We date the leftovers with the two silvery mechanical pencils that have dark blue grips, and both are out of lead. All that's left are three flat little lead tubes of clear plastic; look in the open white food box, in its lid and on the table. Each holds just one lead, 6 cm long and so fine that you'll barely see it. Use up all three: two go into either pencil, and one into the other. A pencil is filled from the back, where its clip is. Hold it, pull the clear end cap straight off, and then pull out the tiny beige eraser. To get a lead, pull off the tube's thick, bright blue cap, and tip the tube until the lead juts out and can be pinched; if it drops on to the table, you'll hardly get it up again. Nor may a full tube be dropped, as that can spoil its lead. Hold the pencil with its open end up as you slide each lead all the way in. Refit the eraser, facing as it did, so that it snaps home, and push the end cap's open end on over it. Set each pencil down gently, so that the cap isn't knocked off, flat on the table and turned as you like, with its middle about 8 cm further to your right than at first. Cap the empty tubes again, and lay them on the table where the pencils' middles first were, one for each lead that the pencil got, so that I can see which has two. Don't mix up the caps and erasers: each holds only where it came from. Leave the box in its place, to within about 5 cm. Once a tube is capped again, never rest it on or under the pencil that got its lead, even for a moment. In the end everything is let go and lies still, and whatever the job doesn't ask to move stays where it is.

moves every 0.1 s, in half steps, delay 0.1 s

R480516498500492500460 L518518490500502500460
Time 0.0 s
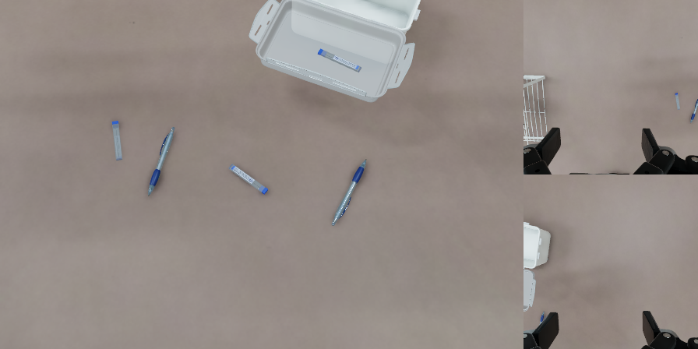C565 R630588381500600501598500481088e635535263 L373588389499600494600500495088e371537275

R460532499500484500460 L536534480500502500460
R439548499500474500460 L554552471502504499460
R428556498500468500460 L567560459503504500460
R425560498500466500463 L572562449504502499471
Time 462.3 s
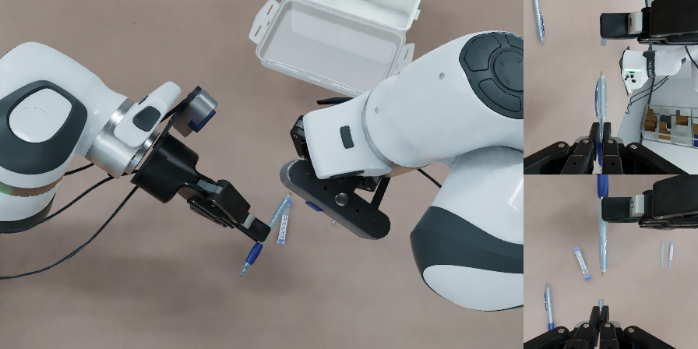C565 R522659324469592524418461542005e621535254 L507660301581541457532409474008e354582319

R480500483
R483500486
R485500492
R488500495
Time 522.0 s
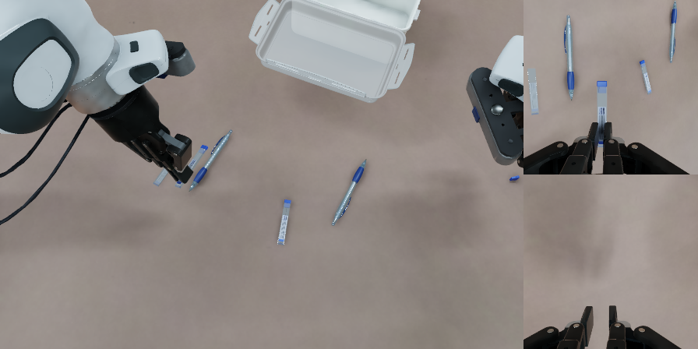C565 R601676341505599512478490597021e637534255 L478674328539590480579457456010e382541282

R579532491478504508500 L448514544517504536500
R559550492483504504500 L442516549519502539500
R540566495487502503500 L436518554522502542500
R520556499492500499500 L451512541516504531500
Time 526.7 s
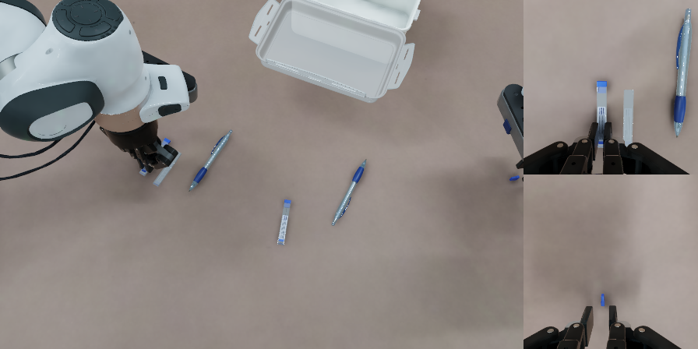C565 R615693340500600499481501598021e626537268 L459698344500600500587500450010e393550292

hold
hold
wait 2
R501508502 L500500500499500498508
R504516502500504500500 L501500502499500498508
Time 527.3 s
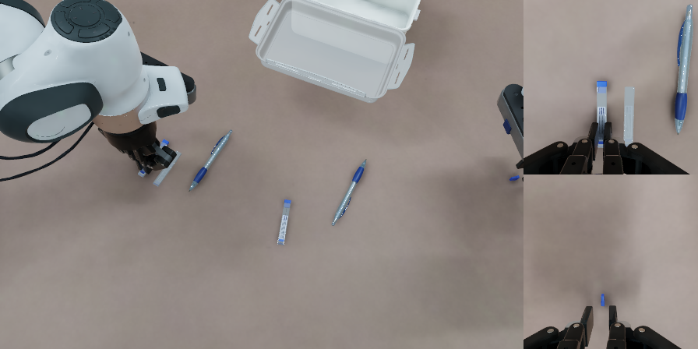C565 R615693340500600499481501598021e626537268 L459698343500600500587500450010e393550292

R504522502 L501476502499500498508
R503528503 L503450500
R503530503 L508432485499500498506
R501530504 L511428473498502501506
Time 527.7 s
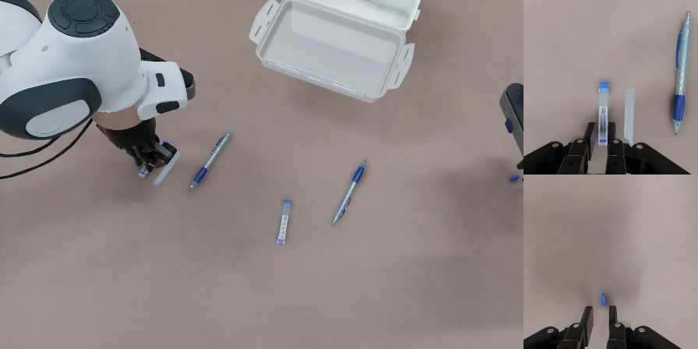C565 R615693339499600498483501599021e626537268 L459695344500600501587500452018e392548291

R501528507 L512436464498504501505
R502524509 L509450464
R501522510 L509476467
R501520510 L507498474
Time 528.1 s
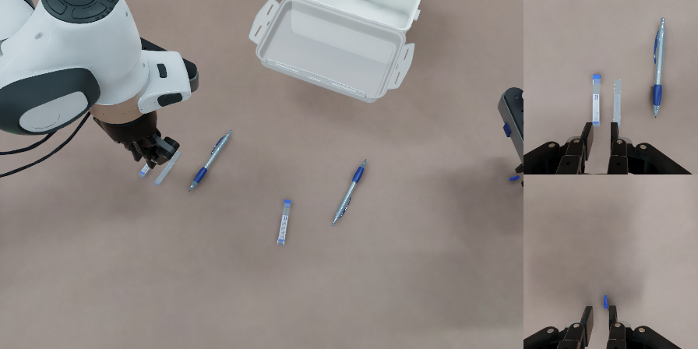C565 R615695339499600498484502599021e624538270 L461686341500600502587501452023e391544284

R501518510 L508514478
R501518510 L510518481
R501518510 L516520481
R501518510 L521520485
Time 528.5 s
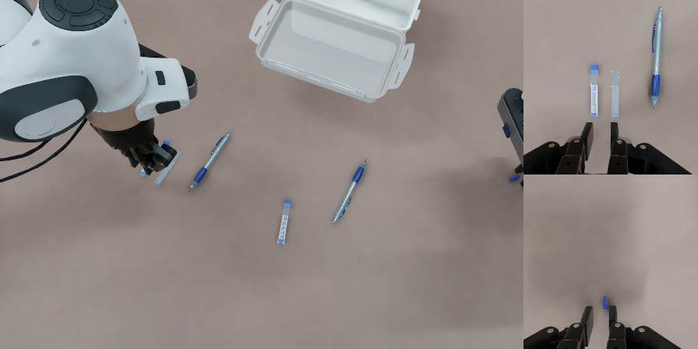C565 R615695339499600498484502599021e624538270 L460686338499600501587502451023e391543282

R502516509 L526522484
R501510507 L525522489
R501504504 L523520493
L521518498
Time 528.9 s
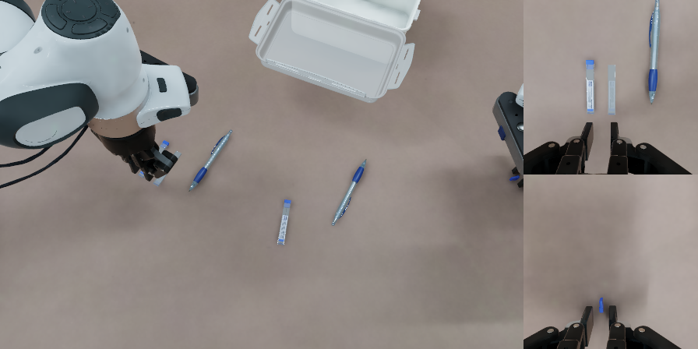C565 R615698340501600499483501599021e621539273 L461687336498600501587502450023e391543282

R498494501 L520518499
R497494500 L520516502
R499494498 L517516501
R497494497 L513512503
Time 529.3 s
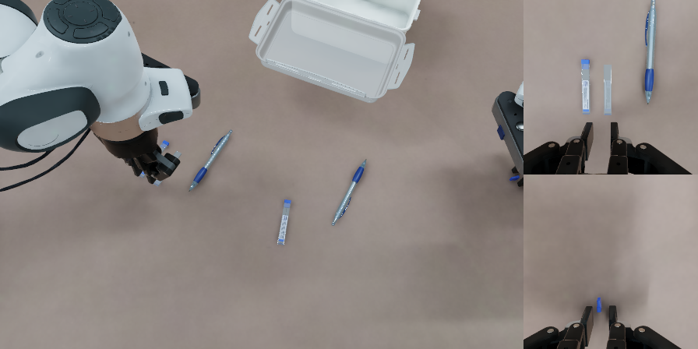C565 R615698340501600499483501599021e620540273 L462688335499600500587501450023e392543283

R497494497 L509506508
R497494497 L506500508
R497494497 L504496507
R497494497 L501496504
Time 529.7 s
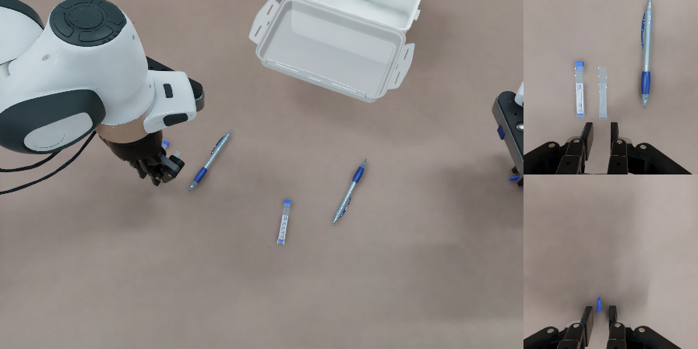C565 R616698340501600499483501599021e620540273 L463690335500600500587499450023e392545285

R497494497 L497496500
R497494497 L496498498
R497494497 L495498497
R499496496 L495498497
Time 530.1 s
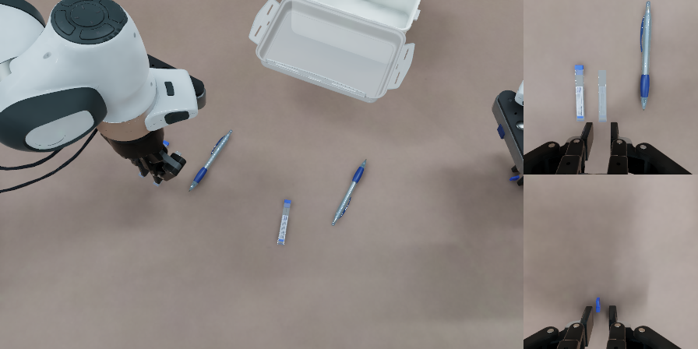C565 R615698341501600499483501599021e621540273 L464690336501600500587499450023e392545285

R500498494 L495498497
R502500493 L495498497
R504502492 L496498498
R504502492 L496498498
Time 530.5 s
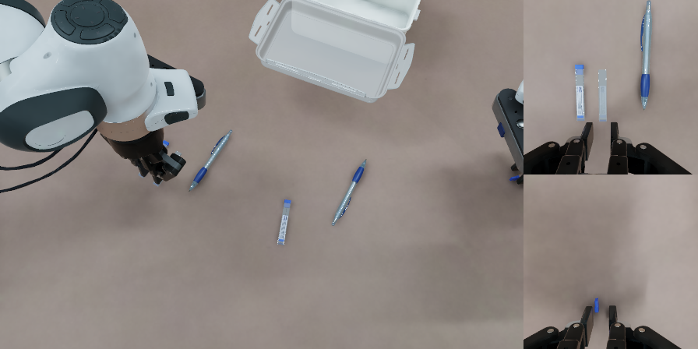C565 R615697341500600500483500599021e621539273 L464690336500600500587500450023e392545285

R503500495
hold
hold
hold
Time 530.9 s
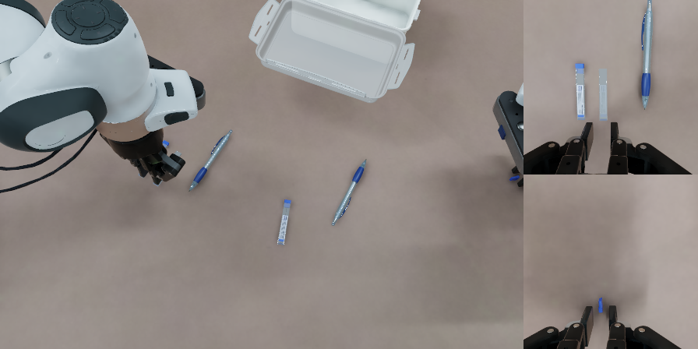C565 R615698340500600499483501599021e621539273 L463690336500600500587500450023e392545285

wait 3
L502506506
L505516512
L508526519
L514532522
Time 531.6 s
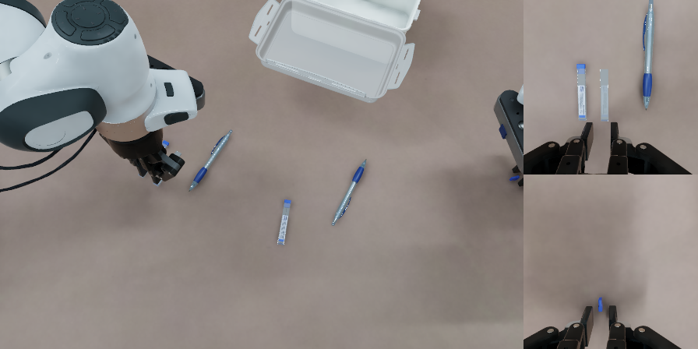C565 R615697340500600499484501599021e621539272 L463690336499600501587501450023e393545285

L518532519
L521538516
L522538513
L520534512
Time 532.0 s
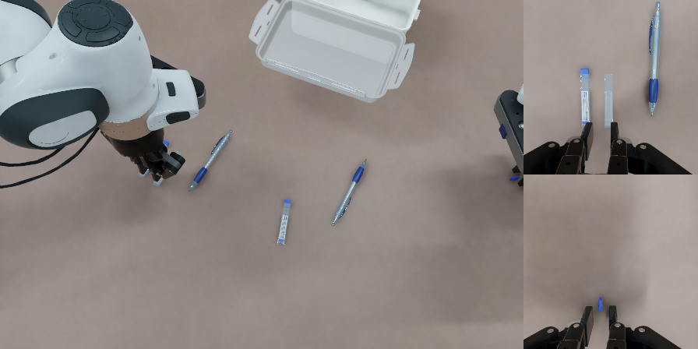C565 R615697340500600499484501599021e621539272 L463692338498600501587502450023e393546287

L519532510
L519530510
L518528509
L519528507
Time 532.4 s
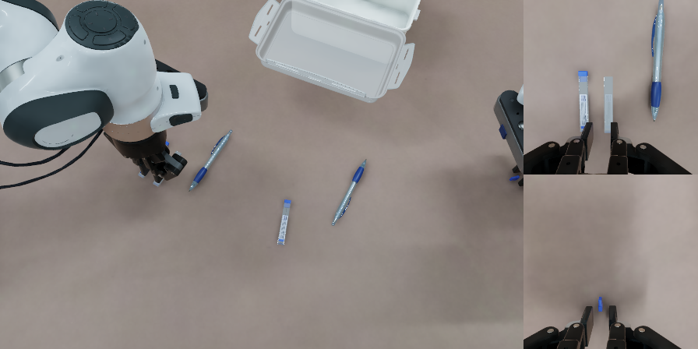C565 R615697340500600499483501599021e621539272 L463694338498600500587502450023e394548289

L519526507
L519524507
L518522509
L518522509
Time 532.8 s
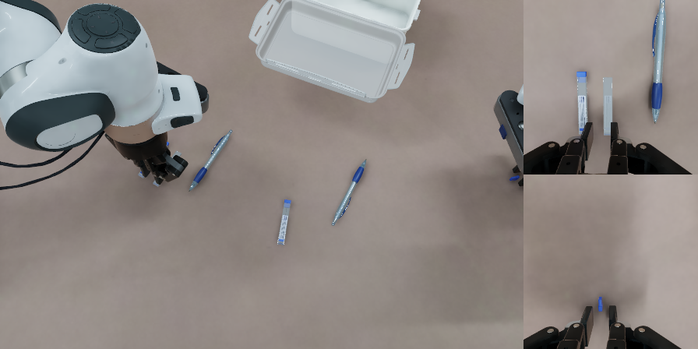C565 R615697340500600499483501599021e621539272 L463695338498600500587502450023e395548289

L516522507
L515522506
L514518504
L512516505
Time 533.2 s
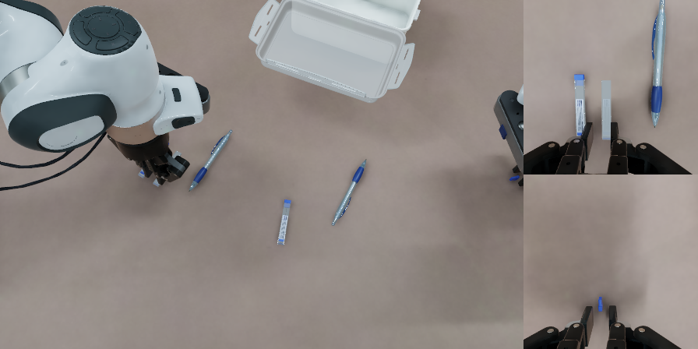C565 R615697340500600499483501599021e621539272 L464697339499600500587501450023e395549290

L511512504
L511512504
L511512504
L511510504
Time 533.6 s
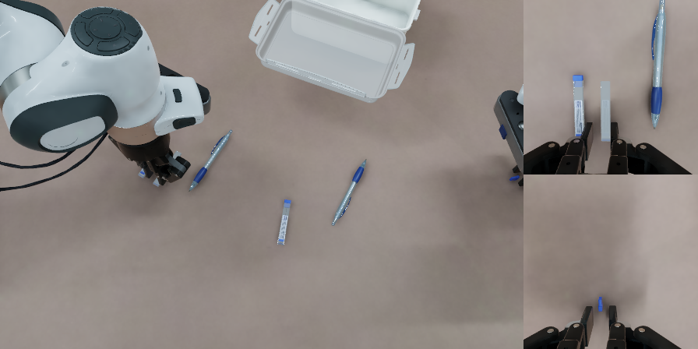C565 R615697340500600499483501599021e621539272 L464697339499600500587501450023e395550291

L508510504
L505508503
L503504503
L501502502
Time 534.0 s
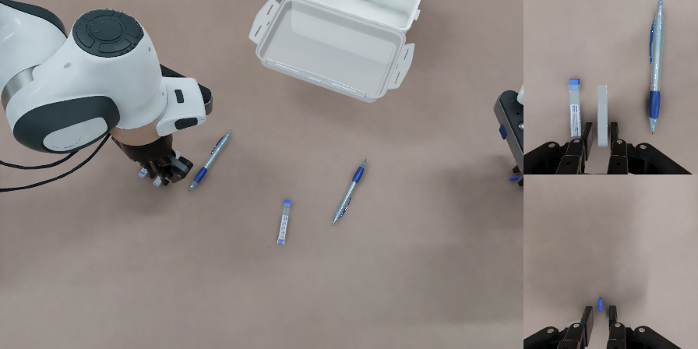C565 R615697340500600499483501599021e621539272 L465699339500600500587500450023e396551292

hold
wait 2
L499500498500500500491
L499498498500500500491
L499498498500500500487
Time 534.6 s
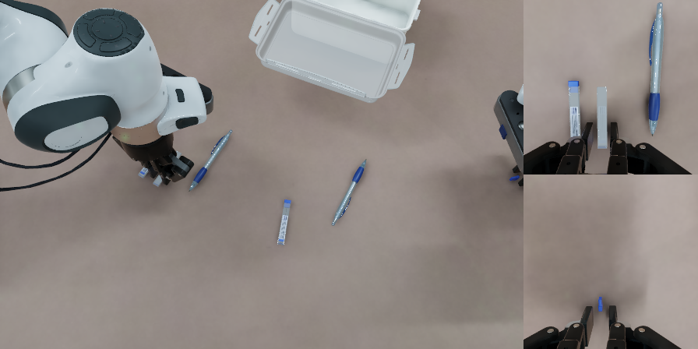C565 R615697340500600499483501599021e621539272 L465699340500600500587500450018e396551292

L497500497500500500495
L497500497500500500495
hold
hold
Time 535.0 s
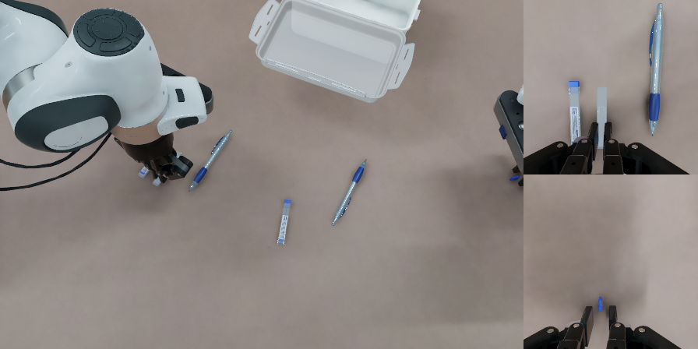C565 R615697340500600499483501599021e621539272 L465699340500600500587500450010e396551292

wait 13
R500502500500500500487 L497474497
R500502500502500499487 L497448497
R500502500502500499482 L505420491496500495500
R500502500502500499494 L511394485494500492500
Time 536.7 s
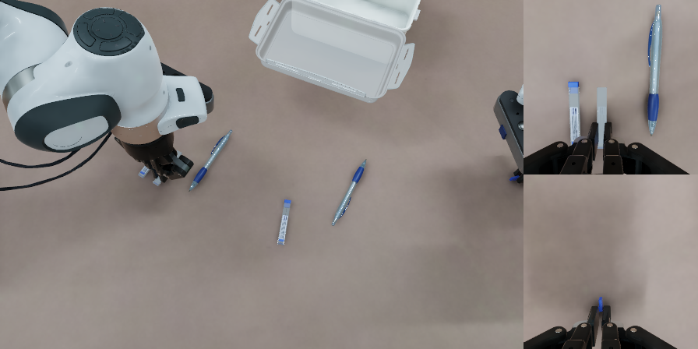C565 R615698340500600499483501599008e621539272 L466698340501600500587499451010e395550291

R501500502503500500495 L504392483494502492500
R500474503 L511404470487504482500
R500450503 L524420454481504471500
R477428501507498499500 L533438446479504466500
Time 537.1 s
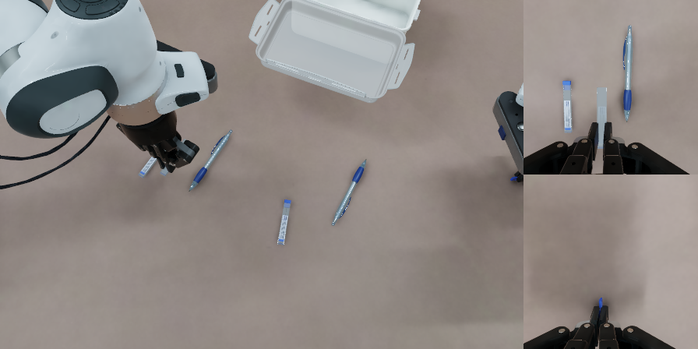C565 R616697340502600499483501599004e622539271 L471685337509600496587491451010e392545286

R448414494510498502497 L536450449480504464500
R434416487511496504497 L533460459486504468500
R421424483515494503497 L536462462487504469500
R416434484518494500497 L537462463487504469500
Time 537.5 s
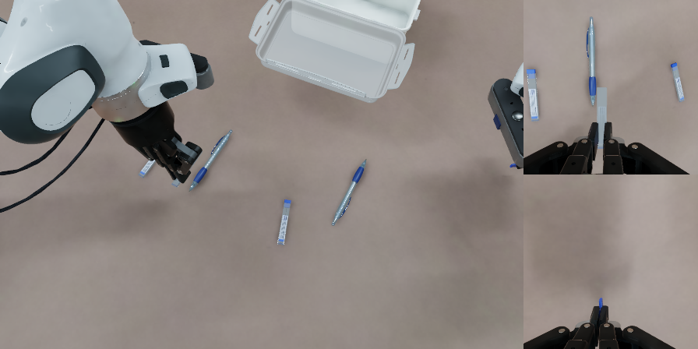C565 R611688342505600505481496598004e629536265 L477679330525596486583471453010e387543284

R410440487520494499497 L542460462486504468500
R434458490513494500497 L531468474489502475500
R437458493513494497497 L535470476488502473500
R435456497516494494497 L542470472487502472500
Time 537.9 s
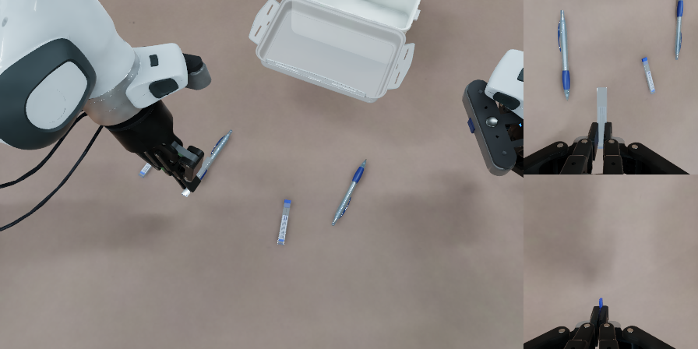C565 R598680340505599515478487597004e634534258 L481676325536591480579459455010e384542284

R425448498520494493497 L553466466484504466500
R442454502515496496497 L545472475487504472500
R440450506516494494497 L546470474487502469500
R438448513518492493497 L549468474484502466500
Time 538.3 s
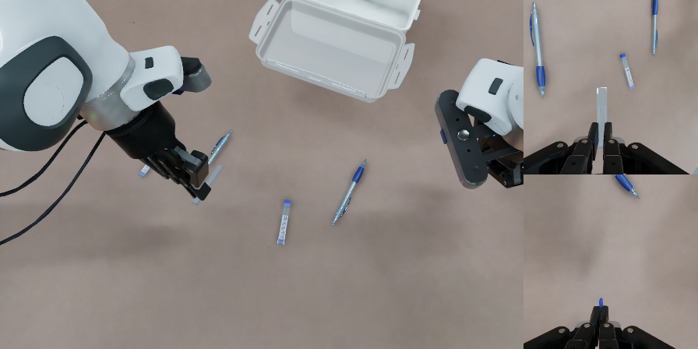C565 R588676338506597523474479594004e634534255 L486673320546585475574448457010e380543287

R425444513519490492497 L557462468483502462500
R439454512515494493497 L546466477487502469500
R435454510513490494497 L549464477486502468500
R428454511515486496497 L552460475486500465500
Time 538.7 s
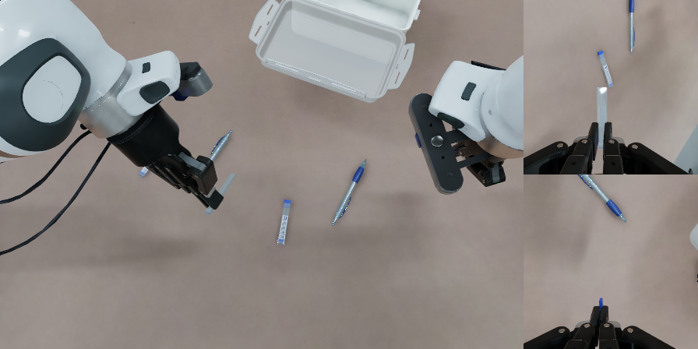C565 R579671338507595531470472591004e634533253 L491671316555578470567437460010e376547293

R417450510516482494497 L558454470482500460500
R434460508513488494497 L548458476487500466500
R430462507510482497497 L550454476485500463500
R423464508510476499497 L553450473483500462500
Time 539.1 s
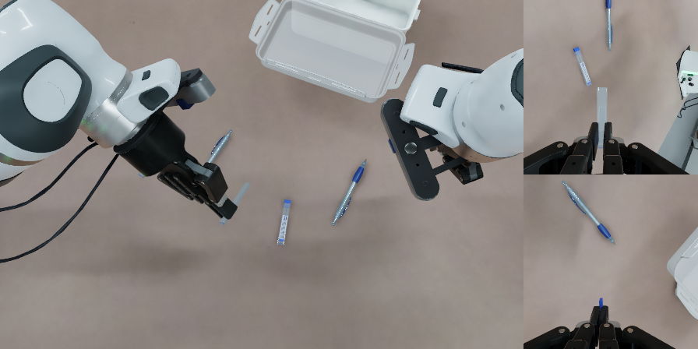C565 R568666338505593537462467587004e632533252 L496669312563569465559428464010e371552300

R417466507508472501497 L556446471484500459500
R406470506505462503497 L566440463480500451500
R400474506501454504497 L575432458476500447500
R397482505498448507497 L559438471480498454500
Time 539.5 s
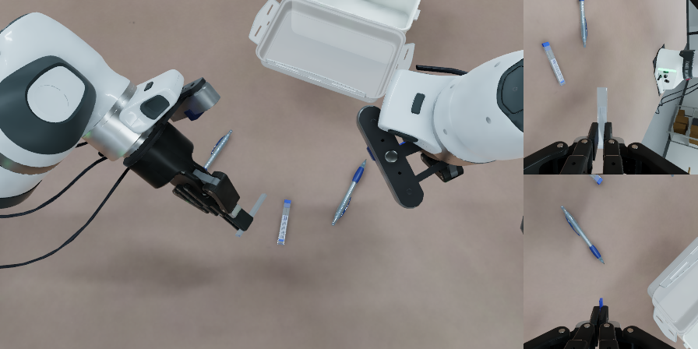C565 R558662337498591541452463579004e631533252 L502667306571557459548418469010e366561308

R397490505494448508497 L543444490486496465500
R397496505491448508497 L528450508492496475500
R398500510491448508497 L518452519496496483500
R396502509492448509497 L515454521500496487500
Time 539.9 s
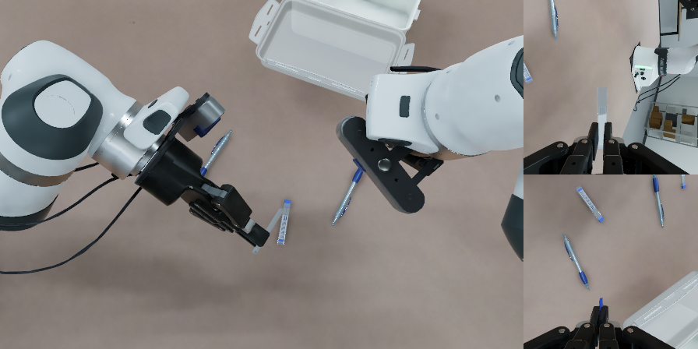C565 R545658335483591537435462565004e630534252 L507665301578545455538411476010e362573316

R394502508492448509497 L513456518501498489500
R399504488495456507497 L509464514501498492500
R404506473498466504497 L504478507499500493500
R415508464498476504497 L500492503
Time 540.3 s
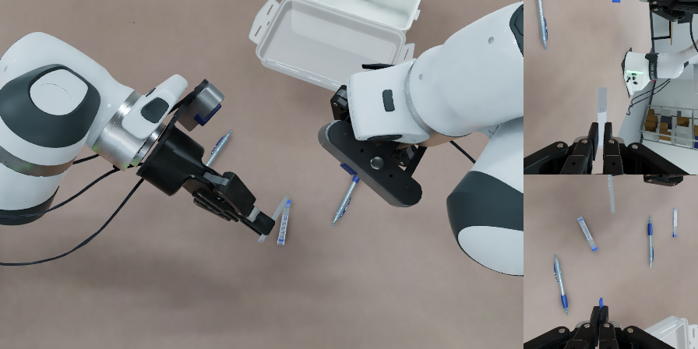C565 R533657333471592527422461549004e626534254 L509660303580542457534409475010e360574316

R430510460498486504497
R442510465498492501497
R451510470 L500504497
R458508475 L502504499
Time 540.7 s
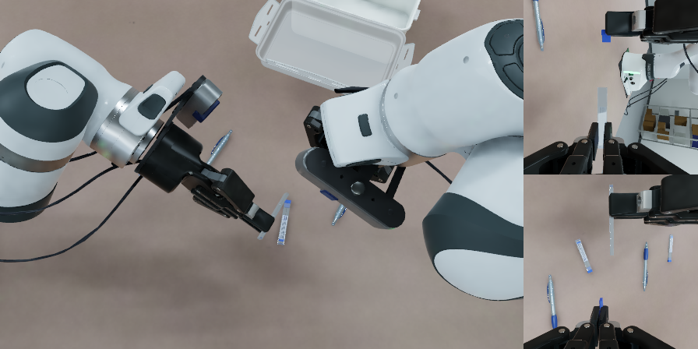C565 R525658326468591524419460543004e623535254 L509659303580541457533409476010e359574316

R463508481 L502504499
R468508487 L501504502
R471508490 L501504502
R471510490
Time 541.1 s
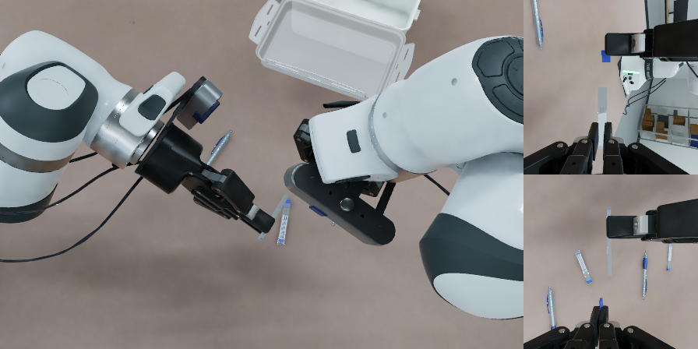C565 R522658322467591524419460543004e623535254 L509659303581540456532408476010e359574316

R471510490
R471510490
R475510495
R477510501
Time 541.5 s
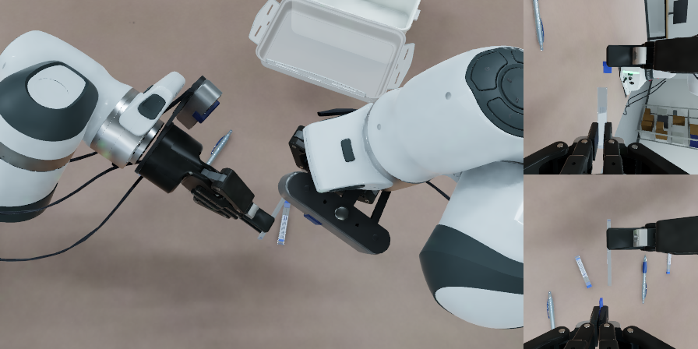C565 R521658319467591524419460543004e623535253 L509659304581540456532408476010e359574316

R480510504
R481510505
R481510505
R481508505
R481508505
R484506509
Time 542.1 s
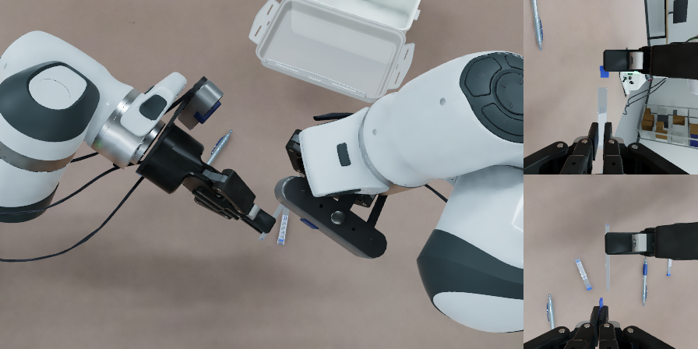C565 R520658319468592524419460543004e622535254 L509659303581540456532408476010e359574316

R489504509
R496500508
R502498506
R504496502
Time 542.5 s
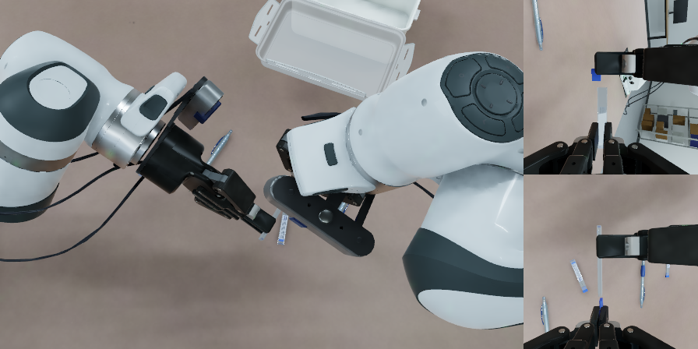C565 R518659320468592524419460543004e619535255 L509659303581540456532408476010e360574316

R506496498
R505496496
R503496495
R505496496
R505496496
R505496496
R505496496
R505496496
R505496496
R505496496
R505496496
